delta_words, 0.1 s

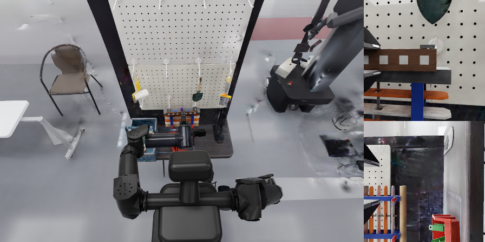R 137 1166 478, -4 8 100, -100 1 -4, 47. L -2 973 722, -5 0 100, 1 100 0, 30. Camera 1342, -1 82 57, 100 1 0

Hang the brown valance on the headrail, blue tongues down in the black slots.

R right 0 open 1 L right 1 down 2 away 2 tipaway 0 close 30
